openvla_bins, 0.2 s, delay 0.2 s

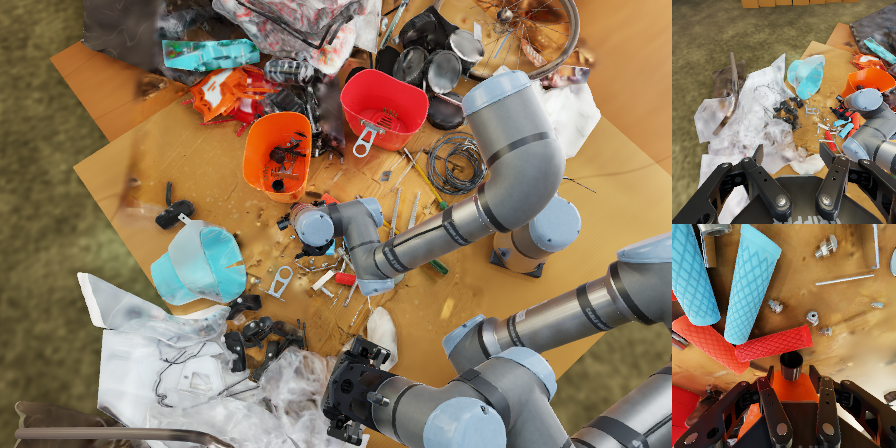R -107 -37 1250, -21 -16 97, -90 42 -13, 58. L 1 261 734, -46 12 88, 36 -88 30, 88. Camera 1213, 0 -31 -95

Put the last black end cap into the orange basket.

128 128 130 128 128 128 171 128 128 128 128 128 128 255
